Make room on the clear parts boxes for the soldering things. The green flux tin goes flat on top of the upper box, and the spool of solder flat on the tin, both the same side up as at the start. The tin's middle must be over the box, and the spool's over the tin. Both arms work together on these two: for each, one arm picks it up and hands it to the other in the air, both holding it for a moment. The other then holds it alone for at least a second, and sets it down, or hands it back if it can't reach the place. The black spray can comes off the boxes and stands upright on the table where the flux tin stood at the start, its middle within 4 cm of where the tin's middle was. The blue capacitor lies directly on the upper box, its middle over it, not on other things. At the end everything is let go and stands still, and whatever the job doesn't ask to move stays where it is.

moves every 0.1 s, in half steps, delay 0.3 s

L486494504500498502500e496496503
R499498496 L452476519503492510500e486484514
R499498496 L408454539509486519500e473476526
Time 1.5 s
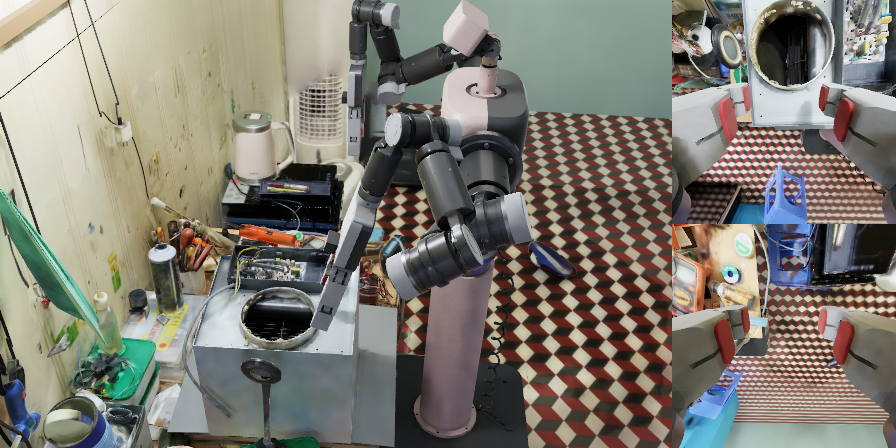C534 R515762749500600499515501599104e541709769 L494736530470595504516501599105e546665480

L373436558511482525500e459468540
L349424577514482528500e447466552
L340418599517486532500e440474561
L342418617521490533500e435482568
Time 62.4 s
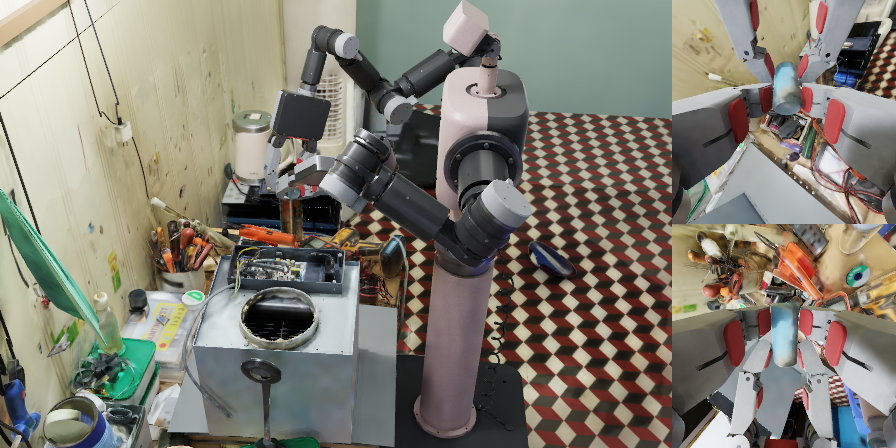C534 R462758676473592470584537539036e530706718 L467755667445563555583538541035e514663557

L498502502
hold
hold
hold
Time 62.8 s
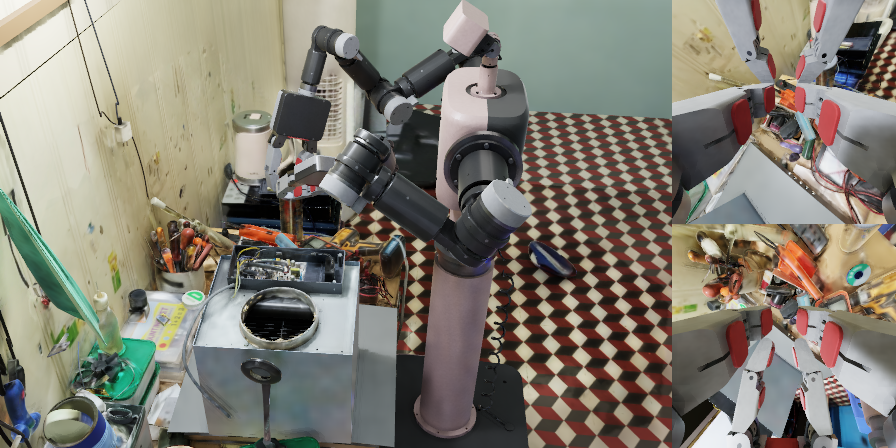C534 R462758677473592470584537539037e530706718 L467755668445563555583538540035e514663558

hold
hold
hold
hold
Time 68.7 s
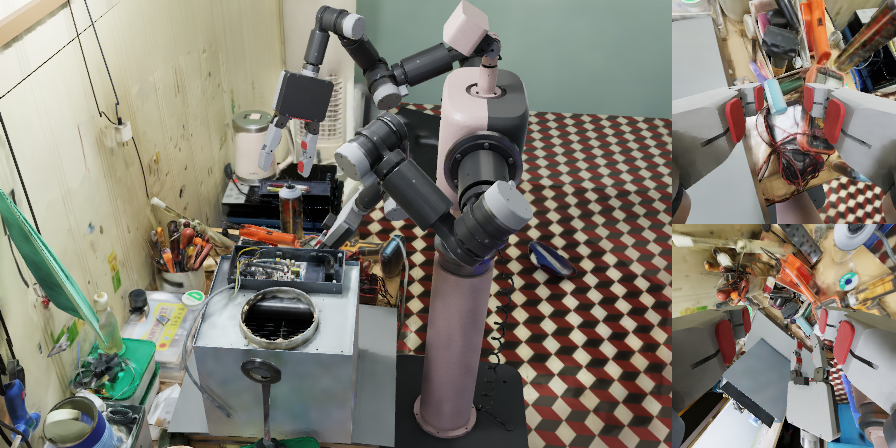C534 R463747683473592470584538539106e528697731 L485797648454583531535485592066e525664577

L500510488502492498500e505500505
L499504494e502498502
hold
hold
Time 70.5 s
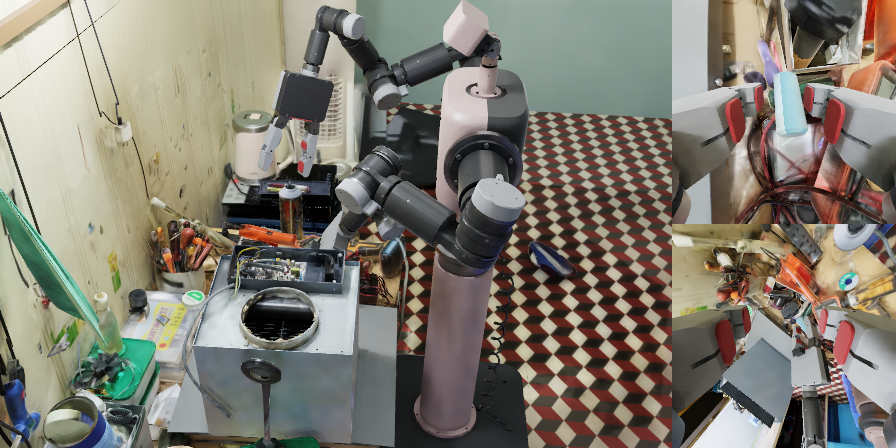C534 R463747683473592470584538539106e528697731 L474819649452585523521486597066e524687584

L503500504e505502503
L503500508e502506502
L503500508e500508500
L503500504e500504500
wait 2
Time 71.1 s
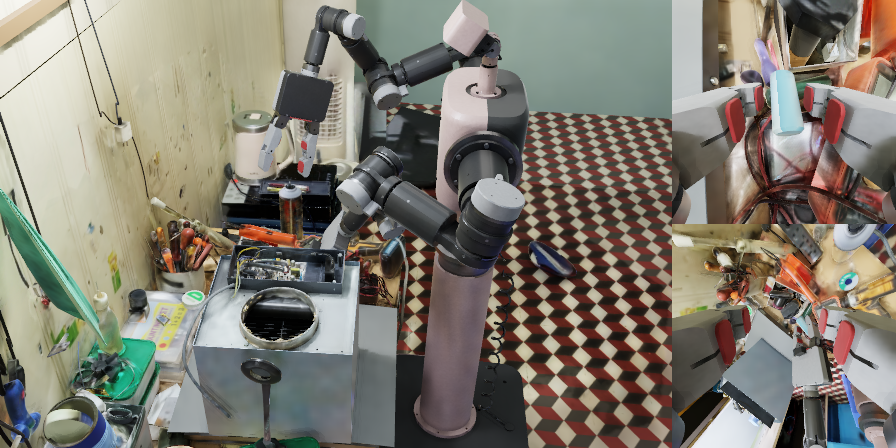C534 R463747683473592470584538539106e528697731 L475819650453585523522486597066e524688584

hold
hold
L500500500500500500468
L500500500500500500468
hold
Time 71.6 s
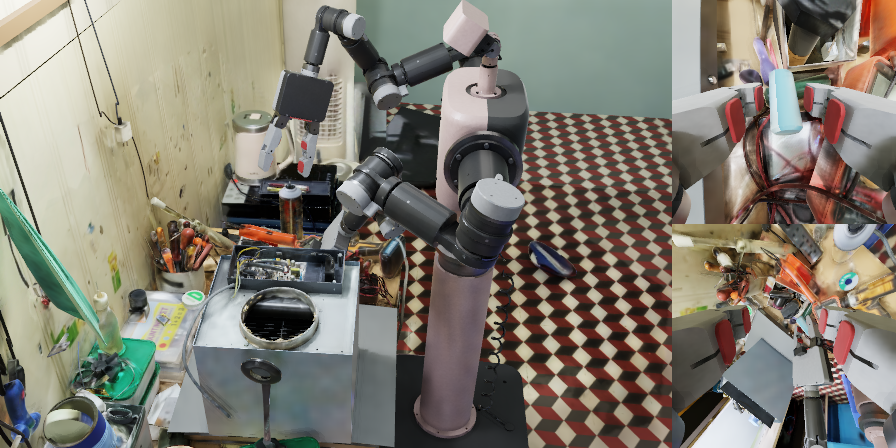C534 R463747683473592470584538539106e528697731 L475819651453585523522486597066e524688584

Le481522478
Le476528475
L506504499
hold
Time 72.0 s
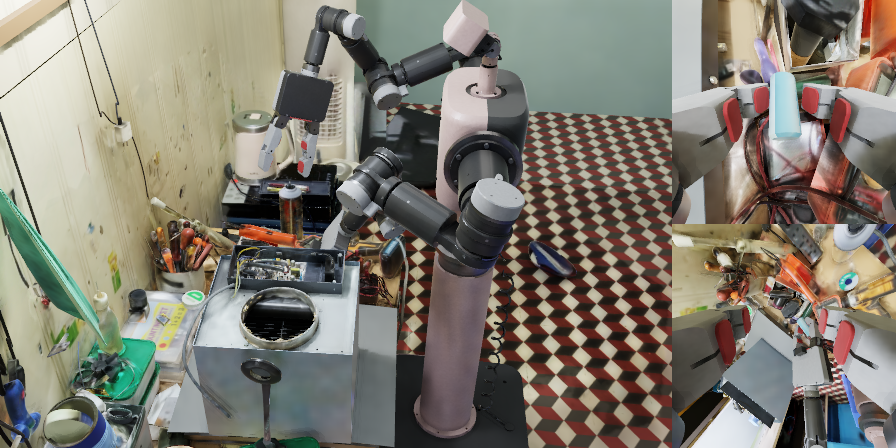C534 R463747683473592470584538539106e528697731 L475819651452585523522486597037e523689584

L496498499
hold
hold
hold
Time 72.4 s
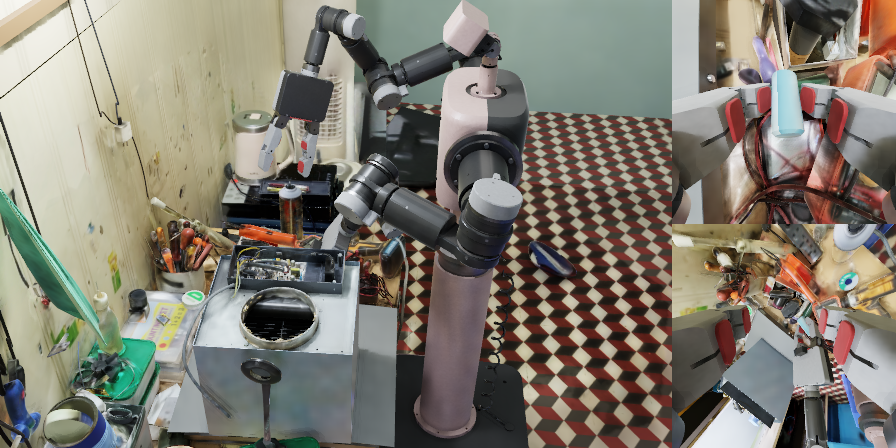C534 R463747683473592470584538539106e528697731 L475819651453585523522486597037e521691582

hold
hold
hold
hold
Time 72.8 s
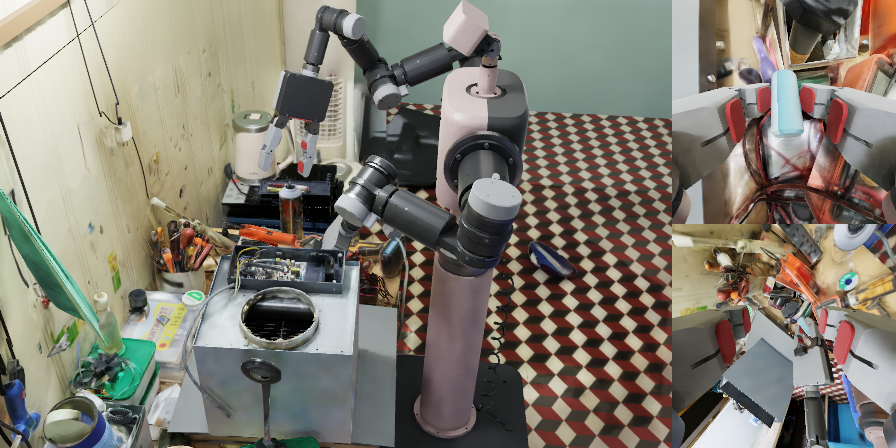C534 R463747683473592470584538539106e528697731 L475819651453585523522486597036e521690581

L503484495e497484496
L510454486e492454489
L508446487e494448487
L503472494e497474492
L500494500
hold
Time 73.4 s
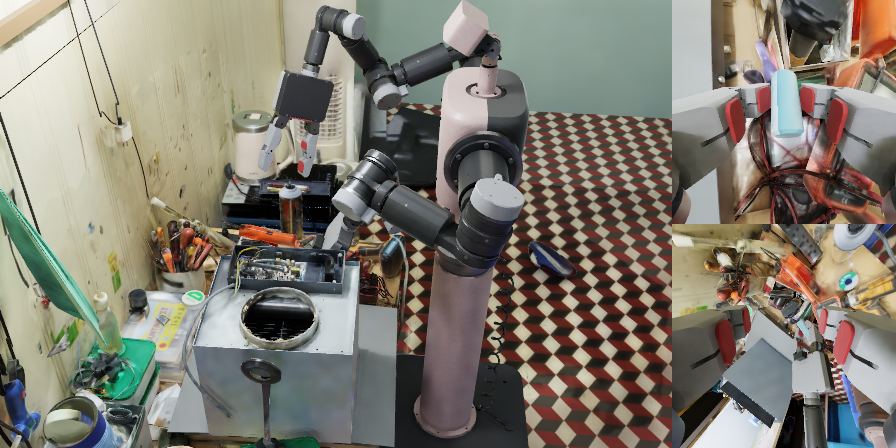C534 R463747683473592470584538539106e528697731 L477812649453585523522486597036e520686580

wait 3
L492490487498498498500e497490494
L480466456495492497500e491462481
L472436429493486495500e489434465
L480418416491488493500e494418454
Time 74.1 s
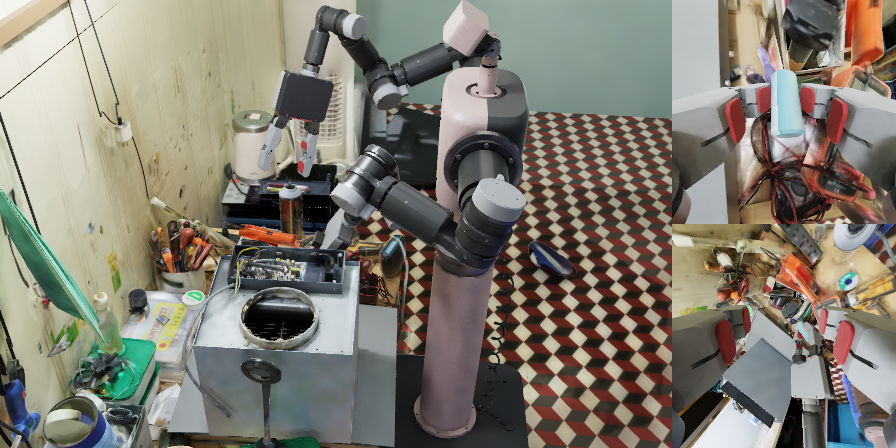C534 R463747683473592470584538539106e528697731 L477811647454586522521487597036e519681578

L497416418491490493500e501414449
L507424436493494493500e508428456
L509452464497496494500e508454469
L502480488e502482488
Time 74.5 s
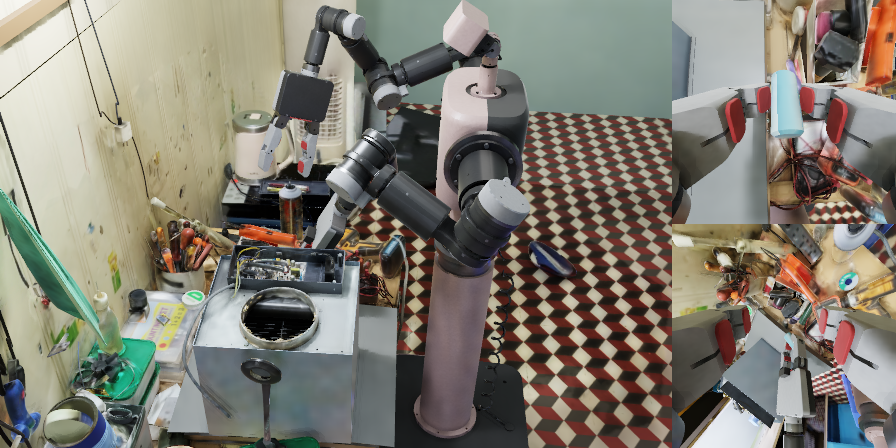C534 R463747683473592470584538539106e528697731 L474796630456589512512492599036e518669571

L500496498
hold
hold
hold
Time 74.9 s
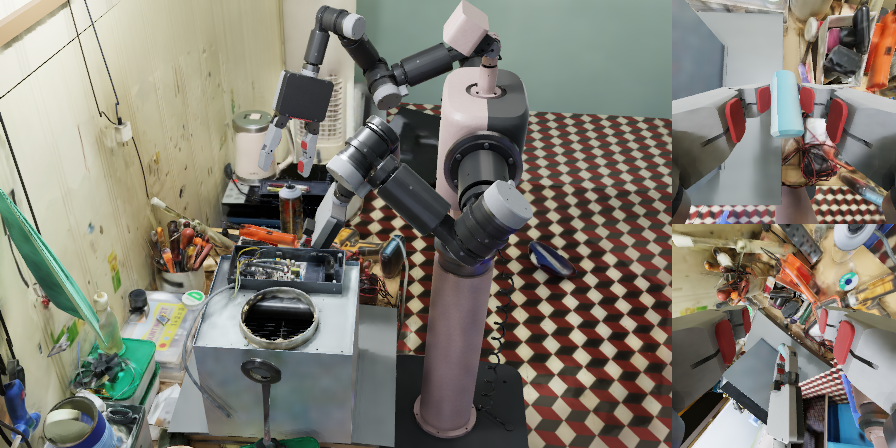C534 R463747683473592470584538539106e528697731 L475789625458590510510493599036e519661566

L492504497e498504502
L469514494501494504500e495516507
L438528486499486508500e490536517
L410540474497480510500e487552524
L392548462496478513500e490564530
L380550452492478517500e492576533
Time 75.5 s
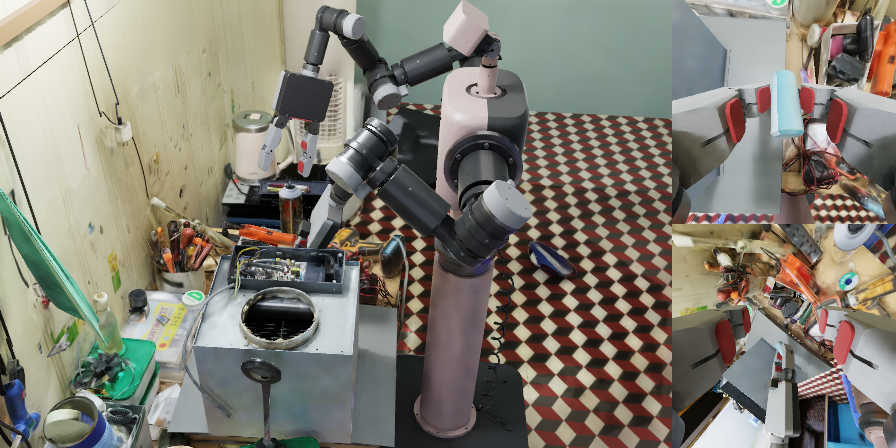C534 R463747683473592470584538539106e528697731 L467792624455589508505494600036e518666568

L376546446491480523500e497586535
L378538448491484525500e504588532
L384522451490488528500e510588529
L398508462490492530500e516584526
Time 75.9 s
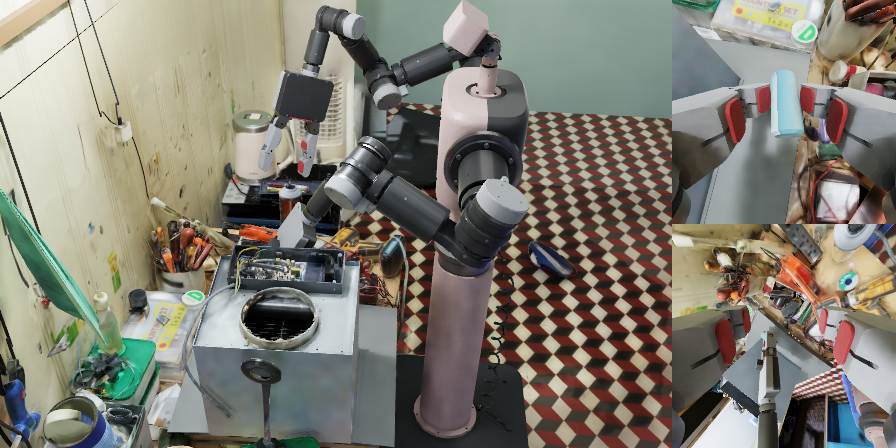C534 R463747683473592470584538539106e528697731 L440802614442582496489498599036e517680574

L416498479492498527500e521576523
L434488493491502525500e523566519
L452482505493502521500e522554515
L469484510496502515500e520540511
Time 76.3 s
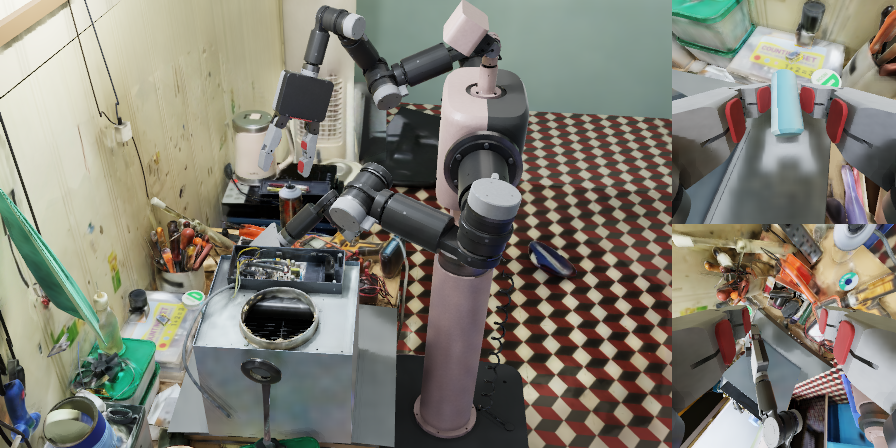C534 R463747683473592470584538539106e528697731 L417803605427566486483502598036e519698580

L485490508499502510500e509518505
L496498503e500502500
hold
hold
